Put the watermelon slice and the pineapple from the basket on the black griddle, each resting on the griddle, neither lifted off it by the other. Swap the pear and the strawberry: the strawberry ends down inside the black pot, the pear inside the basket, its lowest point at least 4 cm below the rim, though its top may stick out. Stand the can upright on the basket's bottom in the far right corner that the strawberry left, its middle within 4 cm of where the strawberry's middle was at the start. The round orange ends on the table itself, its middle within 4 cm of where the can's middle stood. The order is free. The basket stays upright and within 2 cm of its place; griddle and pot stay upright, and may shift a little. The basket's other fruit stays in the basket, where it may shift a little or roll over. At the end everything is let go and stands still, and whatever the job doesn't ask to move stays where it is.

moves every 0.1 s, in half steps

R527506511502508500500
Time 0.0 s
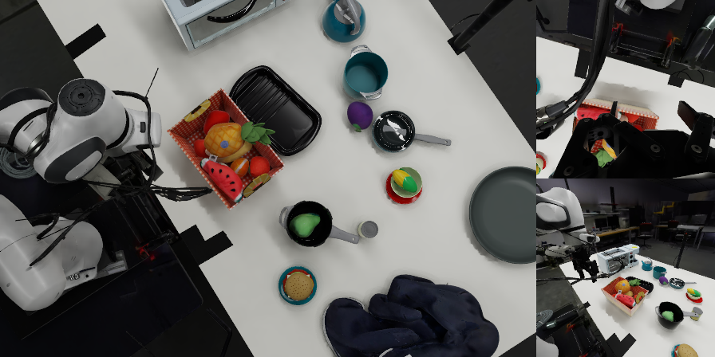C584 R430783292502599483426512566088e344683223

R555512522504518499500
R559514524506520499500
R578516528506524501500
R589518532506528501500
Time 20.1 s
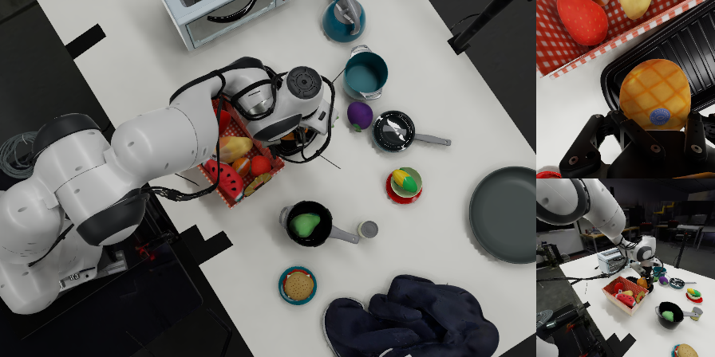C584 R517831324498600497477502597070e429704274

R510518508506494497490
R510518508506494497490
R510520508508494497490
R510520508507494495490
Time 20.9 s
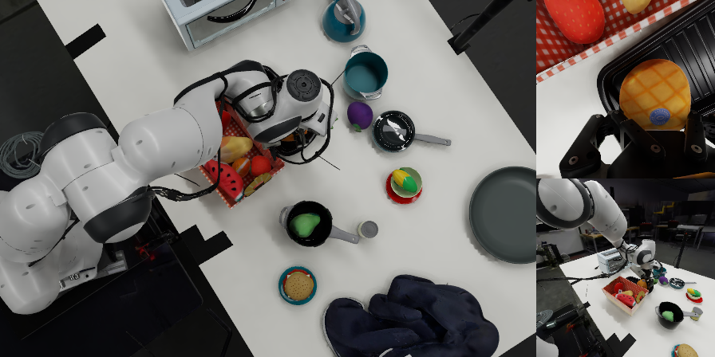C584 R517836324498600497476502597070e431706275

R510500508506494497490
R510498508506494497490
R507500507506494497490
R507500507506496497490
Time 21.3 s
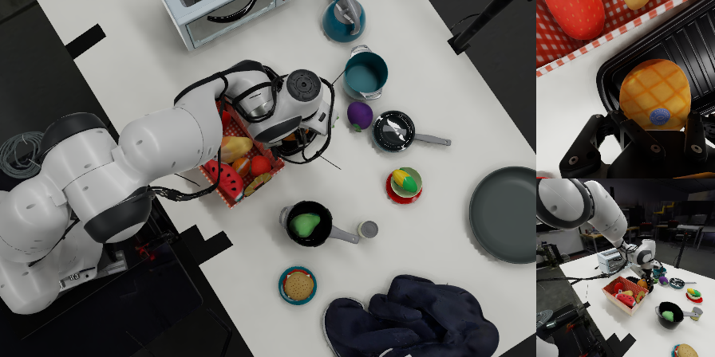C584 R518836325499600498475502597070e431706275

R503502504
hold
R494500503
R494500503
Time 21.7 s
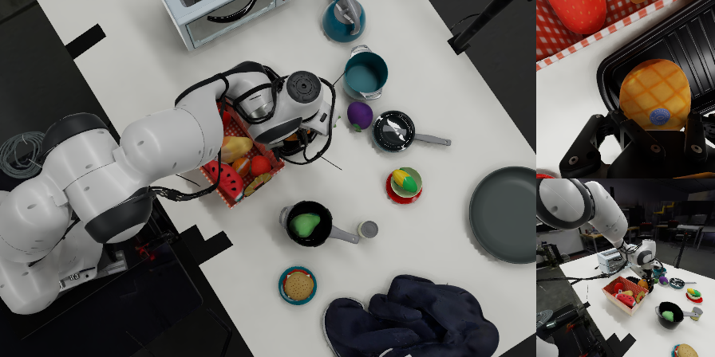C584 R519836325501600499474501596070e431706275

R492500503
R492500503
R492500501
R494500501
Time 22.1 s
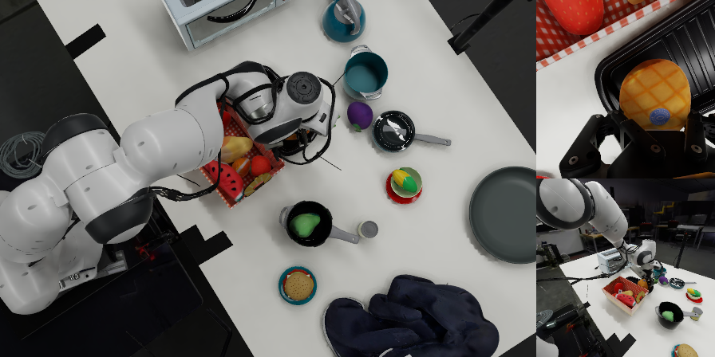C584 R518836325500600500474500597070e431706275

R496498499
R496498499
R496498499
R496498499
R496498499
R498498498
R498498498
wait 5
R502496500500500500519
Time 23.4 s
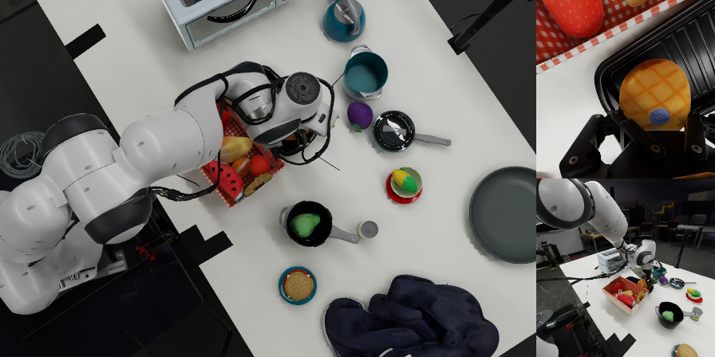C584 R518836325500600500474500597069e431706275

R502496500500500500519
R500496500500500500519
R500496500500500500511
R500480500
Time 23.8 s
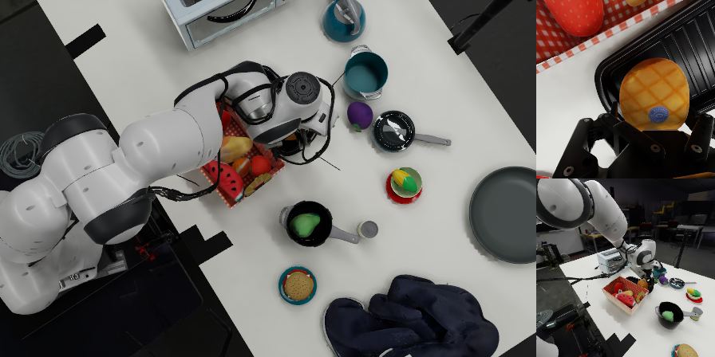C584 R518836325500600500474500597088e431705275

R500464498
R495440497494506503500
R491422494491514504500
R479412484483528507470
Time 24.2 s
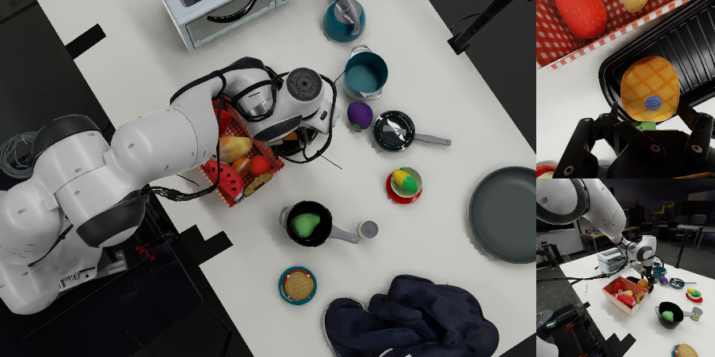C584 R518828325499600499476501597086e428702274

R474410478477540508471
R464418468473546507474
R458428461470550505484
R452440450468550504494
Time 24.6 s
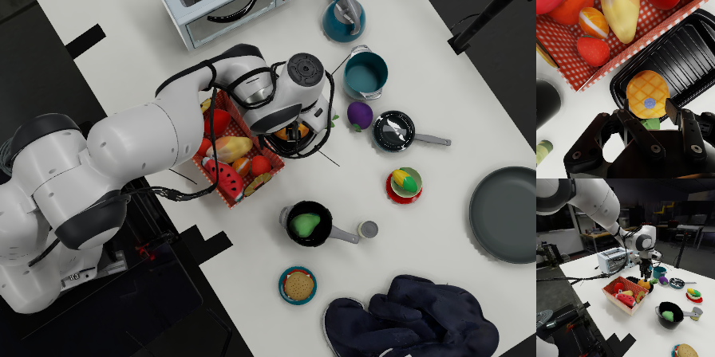C584 R512816322493599492496508600058e423697273

R446448441466550504500
R441458434464550505500
R436462430464550505500
R434466429464550503500
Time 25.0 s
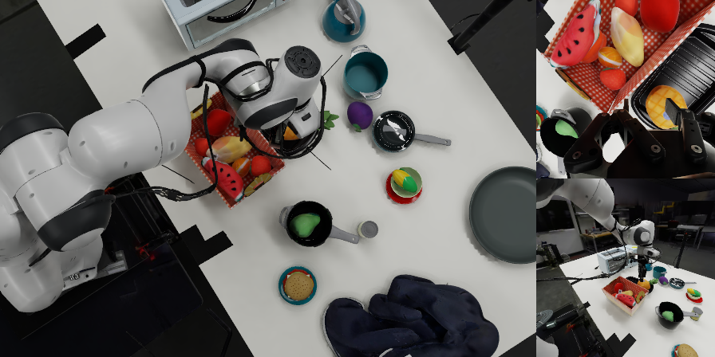C584 R502810314484597482518521596058e418693272

R434468429464550503500
R432472427464550501500
R432474427464550501500
R431476425464550501500
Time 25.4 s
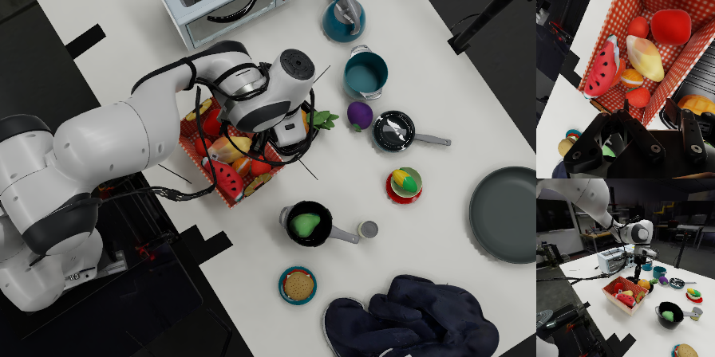C584 R492807306475593474538534586058e414690271

R434480429465548500500
R453482444471536499500
R460486450475532498500
R466488458477528498500
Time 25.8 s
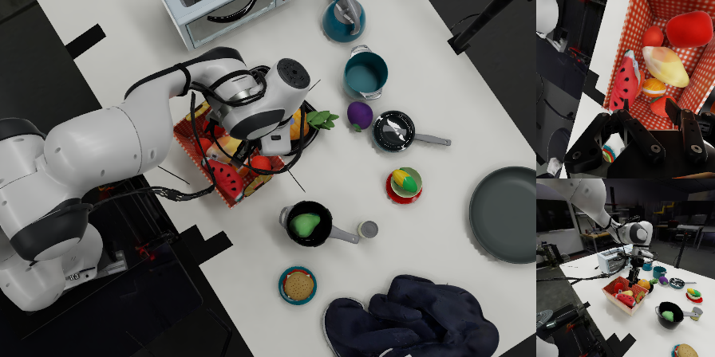C584 R483806298467589470550544575058e412688269

R468490461477526498500
R473490466479524498500
R481490473481520497500
R485490476483518497500
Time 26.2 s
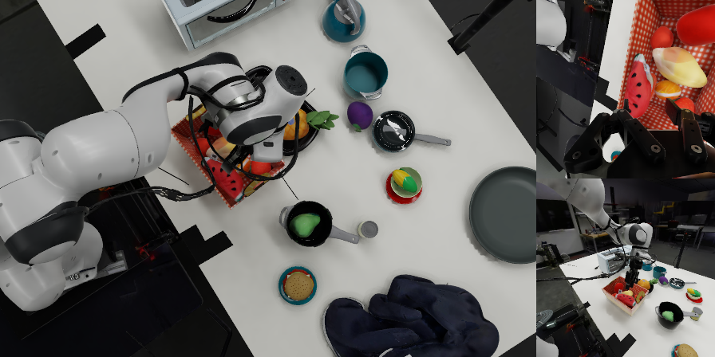C584 R479806294463587468556548567058e411687268

R488492480485516497500
R488492480485516497500
R489494482485516497500
R487494482485516497500
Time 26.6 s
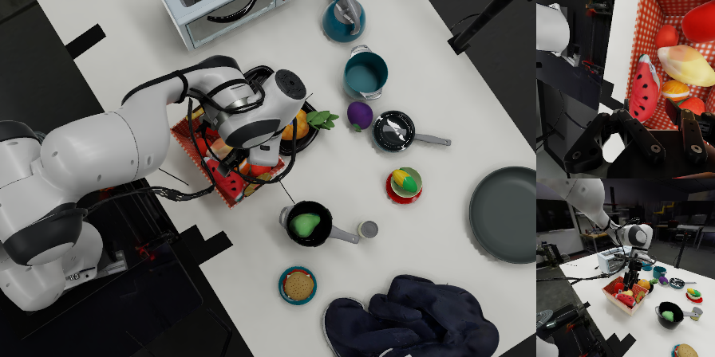C584 R477807292461586467559551563058e410687268

R491492485485514497500
R496490489487512496500
R501490492489508496500
R503488493491508496500
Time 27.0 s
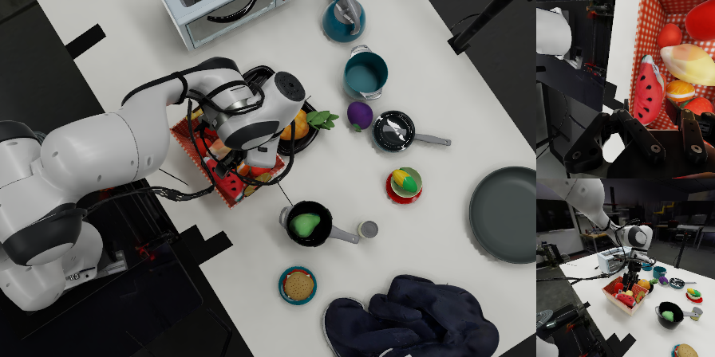C584 R475807291460585467561552560058e410687268

R503488495491506496500
R503488495491506496500
R504490497493504497500
R504494497493502497500
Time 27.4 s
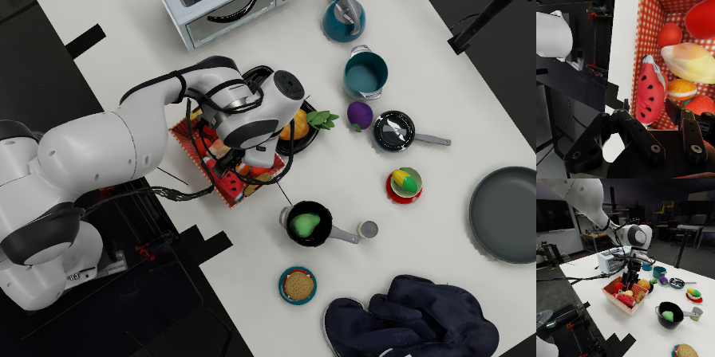C584 R475806291460585466563553557058e410686268

R506496497
R508498497
R508500497
R508500499
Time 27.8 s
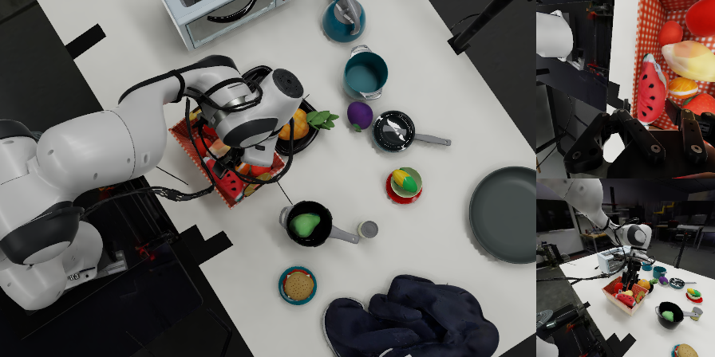C584 R475806290460585465564553556058e409686268

R506500499
R504500501
R504502501
R502504502
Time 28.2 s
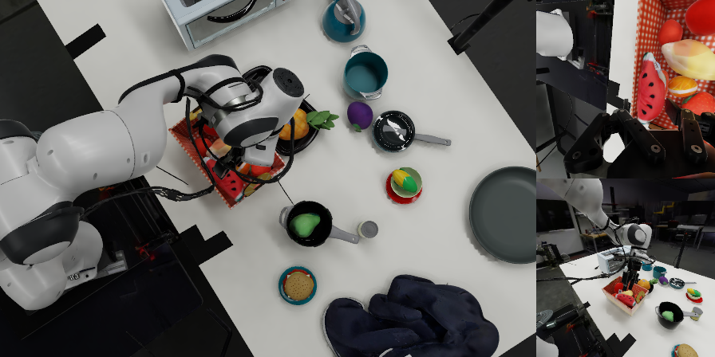C584 R476805290460585464564553556058e409686268

R502504500
R502504500
R502504500
hold
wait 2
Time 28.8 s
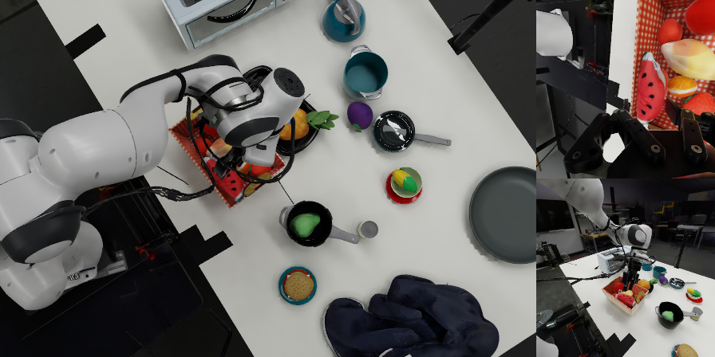C584 R476806290460585464563553556058e410687269

hold
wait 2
R503524508496502509500
R509548515489504516500
R511548516488504514500
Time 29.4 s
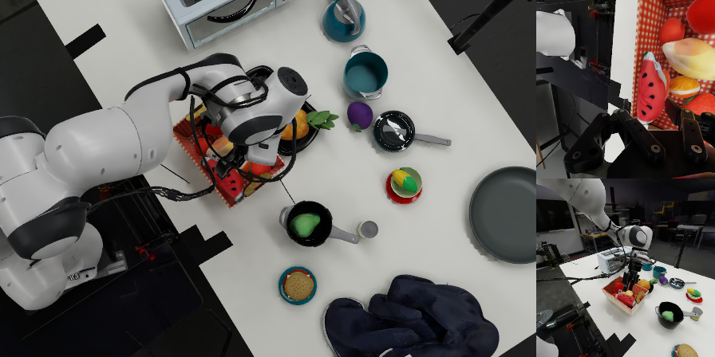C584 R476807290458582462562557554058e412689271

R502560512494504511500
R491558506497504507500
R482548503
R482538503504504501500
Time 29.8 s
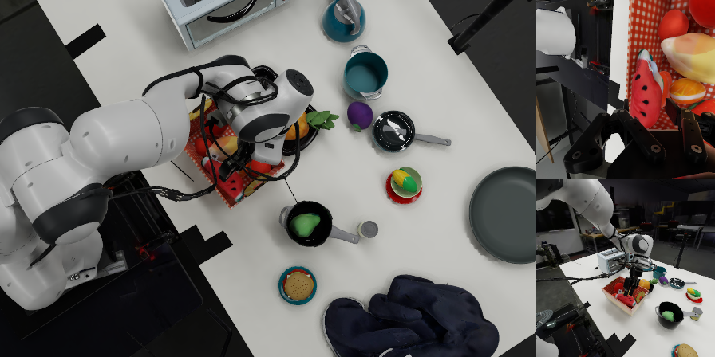C584 R476815289454578458559563551058e417694275

R482534503506504499500
R482530503508504497500
R480530502508504497500
R480528502508504497500
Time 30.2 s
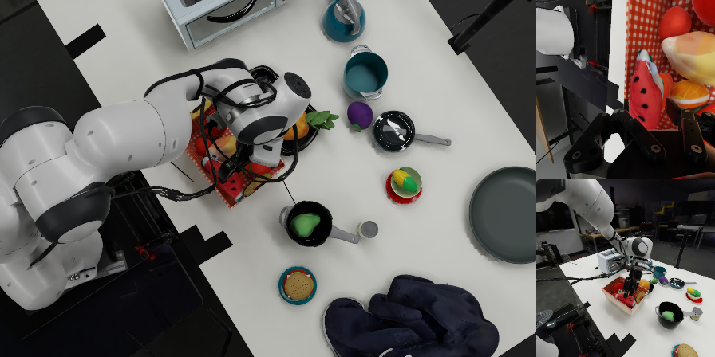C584 R475818288454578457558563551058e418695275

R480528502508504497500
R480526502508504497500
R482524501508504497500
R484520503508504497500
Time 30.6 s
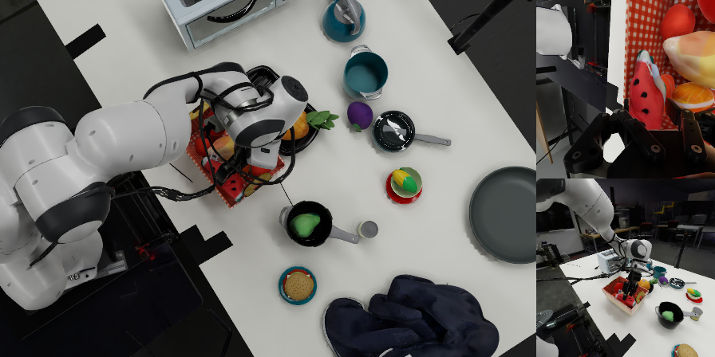C584 R473821287454578457558563551058e418695275

R487516505508506497500
R489512506508506497500
R489510508508506497500
R489510508508506497500
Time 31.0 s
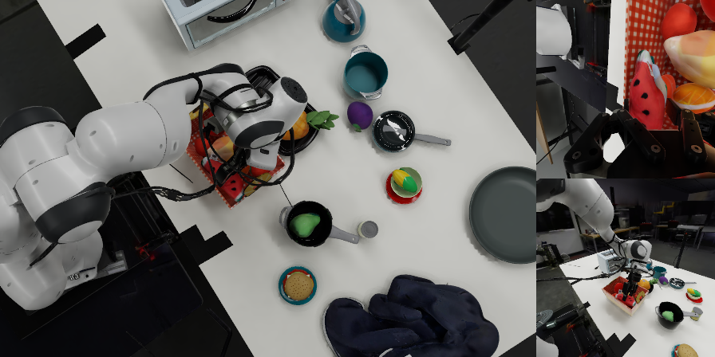C584 R473821287454578457558563551058e418695275

R489510508508504497500
R489506508506504497460
R491502506504504497460
R493496505504502497460
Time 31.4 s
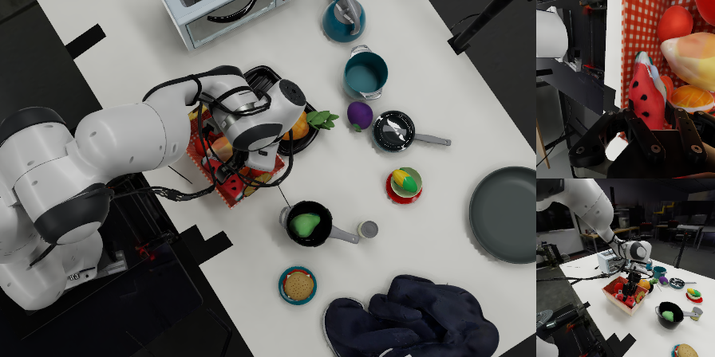C584 R473822288454579460560561552043e418694275

R492498503502502500460
R494504501500500500460
R496504501500500500460
R498504500500500500461
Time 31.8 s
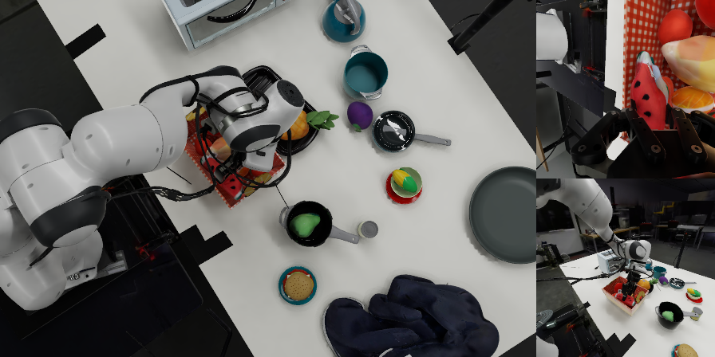C584 R472822288454580461561560552039e416693274

R500504500
R500504500
R500504500
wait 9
R495486507507500493490
R490468514514500485490
R486446521517500481490
R478424526517500481490
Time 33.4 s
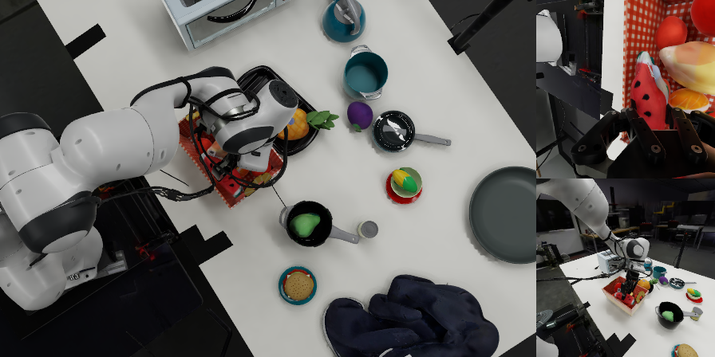C584 R471820290459584465564554555039e413689271

R481410532514494485490
R487406539512490490490
R506418554512482490490
R520430565515476491490
